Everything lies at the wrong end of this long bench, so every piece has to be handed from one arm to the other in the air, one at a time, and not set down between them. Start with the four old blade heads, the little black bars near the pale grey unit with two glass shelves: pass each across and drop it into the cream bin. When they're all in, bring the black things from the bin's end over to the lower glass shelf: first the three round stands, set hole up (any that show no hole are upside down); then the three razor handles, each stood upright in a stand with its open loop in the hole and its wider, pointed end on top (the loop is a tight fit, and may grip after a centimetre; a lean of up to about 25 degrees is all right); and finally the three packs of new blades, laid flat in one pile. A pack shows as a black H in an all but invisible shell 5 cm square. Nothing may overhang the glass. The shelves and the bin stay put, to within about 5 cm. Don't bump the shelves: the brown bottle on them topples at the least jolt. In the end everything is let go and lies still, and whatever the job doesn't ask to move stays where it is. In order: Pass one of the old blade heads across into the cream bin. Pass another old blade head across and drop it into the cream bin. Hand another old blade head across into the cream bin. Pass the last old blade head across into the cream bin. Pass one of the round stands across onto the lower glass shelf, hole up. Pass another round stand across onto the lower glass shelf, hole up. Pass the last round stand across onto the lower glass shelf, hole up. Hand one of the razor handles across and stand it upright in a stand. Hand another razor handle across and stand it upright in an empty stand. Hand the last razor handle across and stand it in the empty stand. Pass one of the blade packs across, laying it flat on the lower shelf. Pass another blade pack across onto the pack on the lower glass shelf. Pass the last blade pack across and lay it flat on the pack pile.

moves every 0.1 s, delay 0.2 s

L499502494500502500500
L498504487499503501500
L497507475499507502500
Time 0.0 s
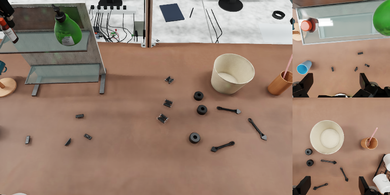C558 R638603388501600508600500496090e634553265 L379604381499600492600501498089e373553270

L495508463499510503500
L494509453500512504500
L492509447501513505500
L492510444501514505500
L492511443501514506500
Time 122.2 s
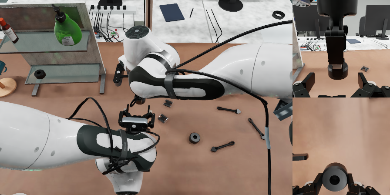C558 R496678359500600499508501600051e592580292 L495675350507521598600500493084e417567270

R502500502
R502500502
R502500502
R502500502
R502500502 L501501505
R501500502 L501501509
L500503516
L500505520
L500505519
L500505518
L500504515
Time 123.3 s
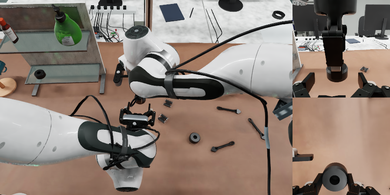C558 R496678359500600499508501600051e592580292 L495675354508521597600500492084e417567271

L501503513
L501502512
L501502511
L500502512
L500502510
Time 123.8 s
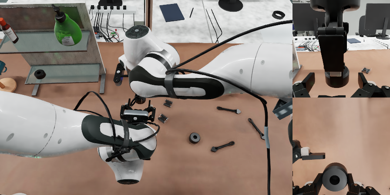C558 R496678359500600499508501600051e592581292 L496677358508521597600500492084e418569273

L500501508
L500501505e499501504
L500500503e498500503
hold
hold
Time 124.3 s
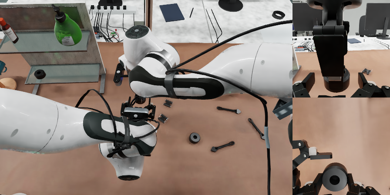C558 R496678359500600499508501600051e592581292 L496677361508521597600500492084e418570275

hold
hold
hold
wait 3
L499499500500500500460
L499499501500500500460
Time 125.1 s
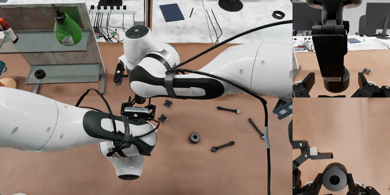C558 R496678359500600499508501600051e592581292 L496678362508521597600500492084e418570275

L499499501500500500460
L499499501500500500460
L500499500500500500460
L499500500500500500460
R501500500500500500537 L499500500500500500460
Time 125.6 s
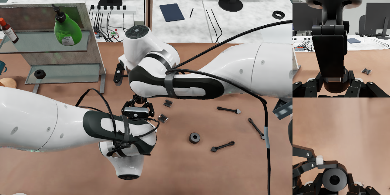C558 R496678359500600499508501600051e592581292 L496677362508521597600500492051e418570275

R501500500500500500537 L499500500500500500460
R501500500500500500537
R501500500500500500529
R501494500500500500516
R501489500
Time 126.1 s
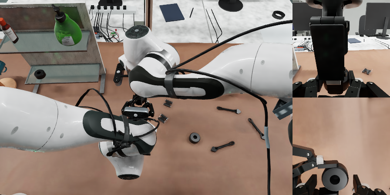C558 R496678359500600499508501600078e592581292 L496678362508521597600500492051e418570276

R505480498
R509473495500501500500
R518477490
R525484486500502500500
R531496482 L493500501500499500490
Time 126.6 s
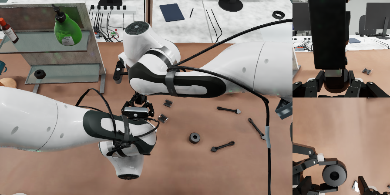C558 R497674360500600500509500600088e593579292 L496678362508521597600500492051e418570276

R534506479 L487500503500497500490
R534512478499502502500 L474501507500494500490
R532515478499503503500 L462502509500491500490
R532515478499503503500 L451502511500488500490e489495505
R534516476498504503500 L445500512500486499490e487493505
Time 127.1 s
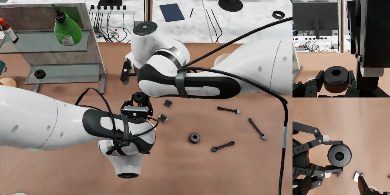C558 R505673357503600501510499600088e597573288 L493678363506521597600501493051e417570276

R534517474498504503500 L443497512501485498490
R532516476498504503500 L443497510500485498490
R531513477499504503500 L443497506500486498490
R531512477499504504500 L444496504500486497490
R530511478499504504500 L443495504500486497490
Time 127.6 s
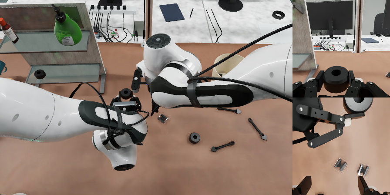C558 R515680352503600501512499599088e602568285 L477681370492521597600503508051e415570280

R531511478499504504500 L443494505501486497490
R532511479499504504500 L442494506501486498490
R532511479499504504500 L441494506501485498490
R532511480499504504500 L441495506501485498490
R532511480499504504500 L442494506501485497490
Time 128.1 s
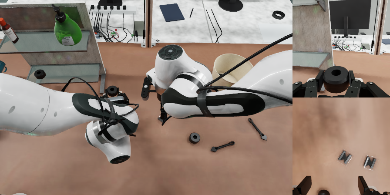C558 R524686347504600500514499599088e606564281 L460682375478521595598503522051e412569282

R531511480499504504500 L443494506501486497490
R531510481500504504500 L443494505501486497490
R532510481500503504500 L443494504501486498490
R532510482500504504500 L443495504501485498490
R533510482500504504500 L443495504501485498490e484493503
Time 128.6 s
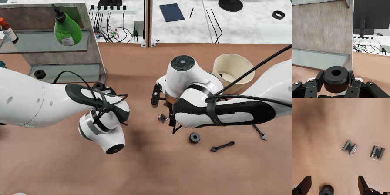C558 R534692342504600500517500599088e610561278 L442683380464521591593502536051e409569284

R533509483500504504500 L443495504501485497490e484494503
R533509483500503504500 L443496504501485497490
R533509484500503504500 L444496503501485497490
R533509484500503504500 L447497503501486498490
R533509485500503504500 L447497504501486498490
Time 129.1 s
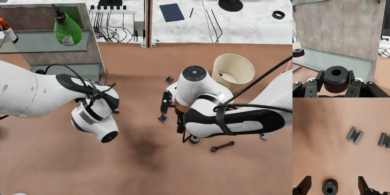C558 R543698337504600499520500598088e612559275 L424684386451521584587502550051e406569288

R533510485501503504500 L448497506501486498490
R533511486501503504500 L448498508501486498490
R532512487501502504500 L450500511501487498490
R531514487501502504500 L452501514501487497490
R529516489501503504500 L455503518501488497490
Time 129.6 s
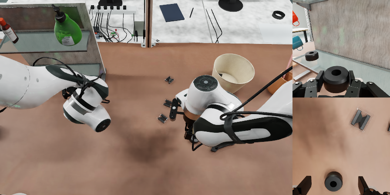C558 R552704332503600499522500598088e614558273 L405684390439521577579503561051e402569291

R527518490501503503500 L458506521501489497490
R523520493501502503500 L461508524501490497490
R519520495501502503500 L466508525501491498490
R514519498501502503500 L474508522500493498490
R511517500 L481509519500495499490
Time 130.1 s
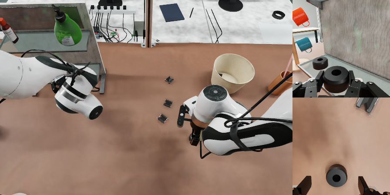C558 R559711328502600499524501597088e615558273 L389684397431520569571501570051e398570295

R509515501 L485510516500496499490
R508512502 L488510514
R508510502 L490509513
R508508502 L491508512e497509511
R507505502 L494505510e496506509
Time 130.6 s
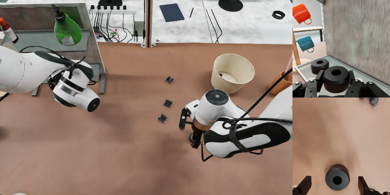C558 R561716327501600498525502597088e614560277 L382686403427520565567500574051e397573299

R507505502 L496506508500499499490
R506505502502502501500 L498508506
R506506502502502501500 L499509505
R506507502502502501500 L500510504
R505505502503501501500 L500508504
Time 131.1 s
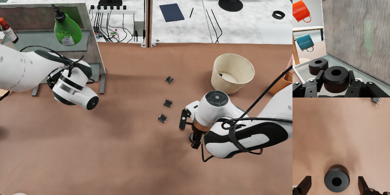C558 R561718327501600498525502597088e613561278 L379689405426521565566501575051e397575302

R505504502503501501500 L501505504
R504502502 L500502504
R504501501 L500501504
R504501501 L500500503
R504501501 L500500503
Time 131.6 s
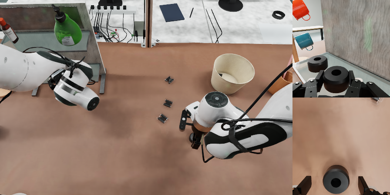C558 R562719327501600498524502597088e613561279 L379691405427521565566502575051e397577303

R505501502 L500500503
R505501502 L500500503
R505501502 L500501502
R504501501 L500501502
R504501501
R504501500
R504501499
R504501499
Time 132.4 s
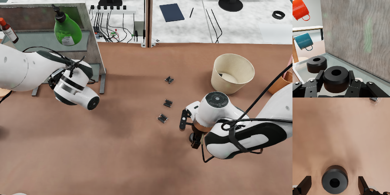C558 R562719328501600499525501597088e613561279 L379690406426521565566501575051e397577303

R504501499
R504501499
R504500498
R503500498
R502498499
R501498500
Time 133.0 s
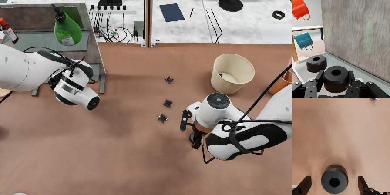C558 R563720328500600500525500597088e612561279 L379691406426521564566500575051e397577303

R501497501
R501497501
R501497501
R501497501
R501497501
R501497501
R501497500
R501496500500500500471 L500499500500499500533
R501495500500500500471 L500499500500499500533
R501495500500500500460 L500499499500499500533
R501495500500500500460 L500500499500499500525
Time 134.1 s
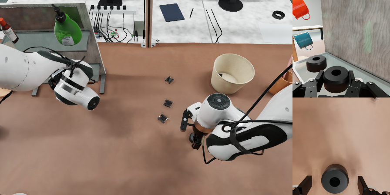C558 R563720327500600500526500597079e612561279 L380691406426521565566500575056e397577303

R502495500500500500460 L504499494500499501513
R502495499500500500460 L509497490
R502490499500500500460 L519493481
R501485499499500500460 L527489473
R498476501 L534485466500500501500
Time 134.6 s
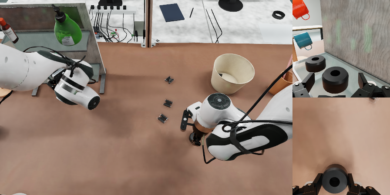C558 R563720328500600500526500597052e613561279 L380691406427521565566500575085e397577303

R495468502499499499490 L537482461
R487463507 L537480459500503502500
R479462512498497500490 L536479459500504502500
R474467516497497501490 L535480460499506502500
R472474516497497501490 L535481460500507501500
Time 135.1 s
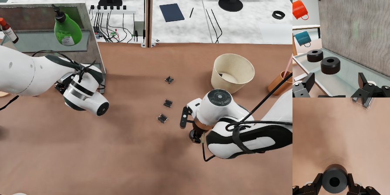C558 R561712330501600502525498597052e614558274 L395689399429521568569499572085e401575300

R472480516496497501490 L535482461500508501500
R472484515496497501490 L535483462500508501500
R471485515495497501490 L535483463501509502500
R469487514495497501490 L535483464501509502500
R467488514495497501490 L535483465501510502500
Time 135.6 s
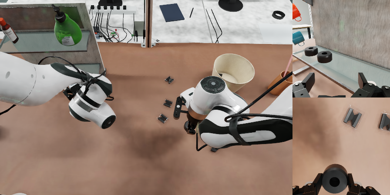C558 R553702336501600504523496597052e615557271 L411687390438522575577499564085e403572293

R466489514494496501490 L535483466501510502500
R466490515494496501490 L535483467502511502500
R465490515494496501490 L535482468502511502500
R465490515495496501490 L536482469502511502500
R465490515495496501490 L536482470502512502500
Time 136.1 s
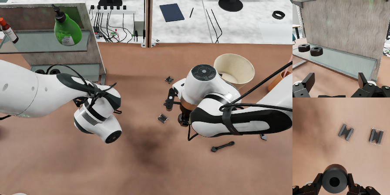C558 R545695343501600504521496598052e614558273 L426685381448523582585500553085e406569288

R465490514495496500490 L536482470502512502500
R466490515495496500490 L536482470502512502500
R465490515495495500490 L536482470502512503500e498490484
R465491516495495500490 L536482471502512503500e498491484
R465491516495495500490 L535482471502512503500
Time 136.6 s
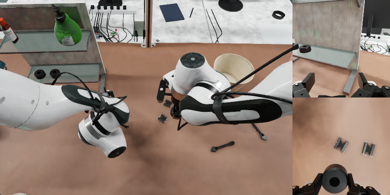C558 R537690348500600504519496598052e611560276 L441683373460524588591499542085e408567283

R465492516496495500490 L534483472502512503500
R464493515496495500490 L533483473502512504500
R464493514496495499490 L534482472502512504500
R463494513496495499490 L536482471502512504500
R462494512497495499490 L537482471502512504500
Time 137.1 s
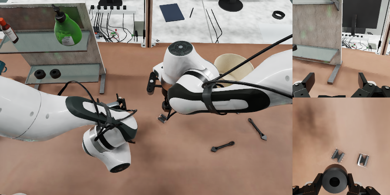C558 R526684354499600503517497599052e607564281 L459681364475524594596497527085e409567280

R461496512497495500490 L537483472502512504500
R461497510497496499490 L538483473502512504500
R461497509497497499490 L539484474502512504500
R461498508497497499490 L540484475502512503500
R462499507497498499490 L539485476502512503500
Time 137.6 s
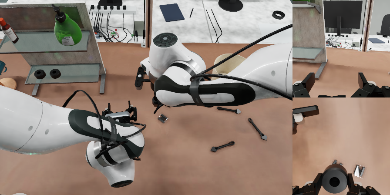C558 R516680357499600503513497599052e603568285 L472679356487523596599498514085e411566277

R466501506497498499490 L536487478501511503500
R472502505497499499490 L530490482501509503500
R476503505497499499490 L525493489500508503500
R481504504497499499490 L522495495500507503500
R483504504497500499490 L519497499500506503500
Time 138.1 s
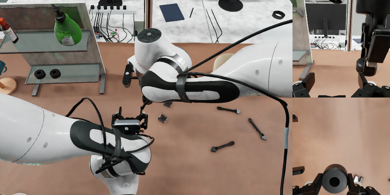C558 R504678358500600503510497600052e597574288 L487675348501521598600498499085e413566275

R486504503497500499490 L516498500500504503500
R488504502497500499490 L513500501500504503500
R489504502497500499490 L510502503500503504500e502505508
R490505502497500499490 L507504505500502504500e502505509
R490505502497500499490 L504506508500501503500
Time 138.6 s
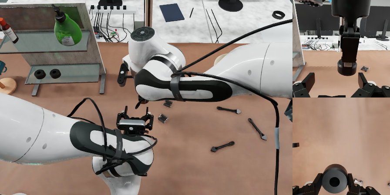C558 R500677359500600502509498600052e594576290 L493673348507521598600497493085e413566275

R490505502 L503506508500500503500
R492505501 L503505505500500503500
R493505501 L503504501499500503500
R495505501 L503502499500501503500
R496505501 L502501498500501503500
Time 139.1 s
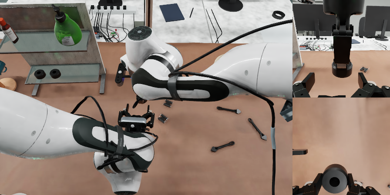C558 R498677359500600502509498600052e593578290 L494674351508521598600498492085e413567277

R496505501 L502501498500501503500
R496505501 L501502498500501503500
R496506501 L501502498500501503500
R496506501 L501502498500501503500
R496506501 L501502498500500503500
R496505501 L501502498499500503500
R496505501 L501502498
R496504502 L501501498
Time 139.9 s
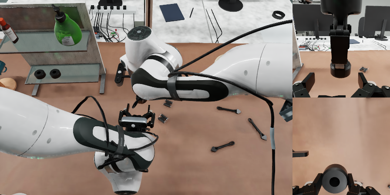C558 R498677359500600502509498600052e593578290 L495674351508520598600498492085e413567277

R496504501 L500502498
R496503501 L500502498
R496502501 L500502498
R496502501 L500502498
R497502500 L500502498
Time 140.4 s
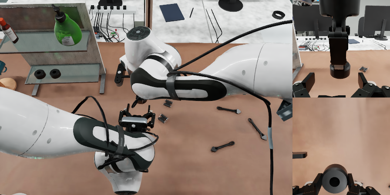C558 R497678359500600501509499600052e593579291 L495674351508520598600499492085e413568277

R497502500 L500502499
R497502500
R497502500
R497502500
R497502500
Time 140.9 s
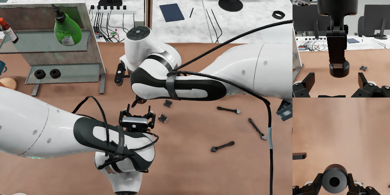C558 R497678359500600501509499600052e592579291 L495675350509521597600500491085e413568277

R497502501
R498502501
R499501501
hold
hold
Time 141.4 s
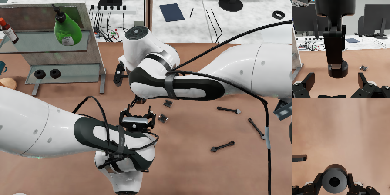C558 R497678359501600500509500600052e592580292 L495675350508521597600500491085e413568278

hold
hold
hold
hold
hold
hold
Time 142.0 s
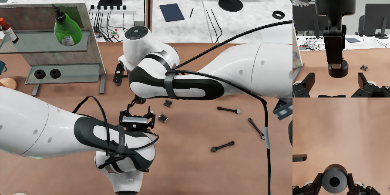C558 R496678359501600500509500600052e592580292 L495675350508522597600500492085e413568278

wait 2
L500500504
L501501508
L501502516
L502504521
L503505521
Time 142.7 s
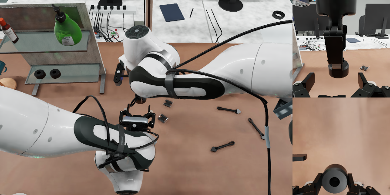C558 R497678359500600500509500600052e592580292 L495675351508522597600500492085e413568278

L505506521
L506505518501503500500
L507504516501503500500
L507503514501503500500
L507503513501504500500
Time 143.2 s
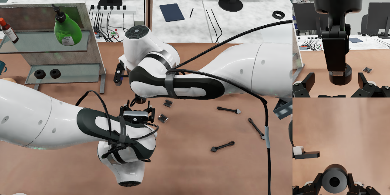C558 R497678359500600500509500600052e592580292 L494676357505522597600500495085e414569281

L507502513501504500500
L506502513501504500500
L505502510501503500500
L505502507501503500500
L506501505501503500500
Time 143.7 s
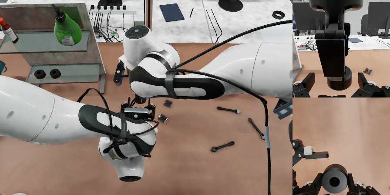C558 R497678359500600500509500600052e592580292 L495677361505522597600500494085e414570282

L506501504501503500500
L506500504501503500500
L505500504501503500500
L505501503501503500500
L505501503501503500500
L505501503501503500500
L505501503501503500500
L505500503501503500500
L504500503501503500500
L502500502
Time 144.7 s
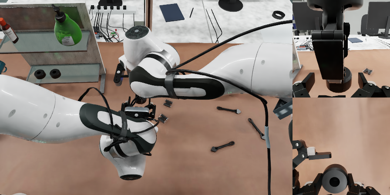C558 R497678359501600499509501600052e592580292 L496677361506522597600500494085e414571283

L502500501
L502500501
hold
hold
hold
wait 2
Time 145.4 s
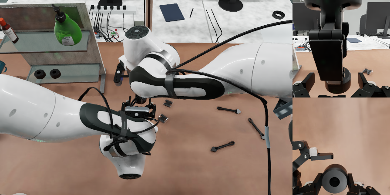C558 R497678359501600499509501600052e592580292 L496677362507522597600501493085e414571283

hold
hold
hold
hold
L500500499501500499460
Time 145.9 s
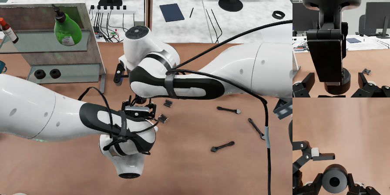C558 R497678359501600499509501600052e592580292 L496677363508522597600501492085e414571283

L500500499501500499460
L500500499501500499460
L499500500500500499460
L499499500500500499460
L499499500500500499460
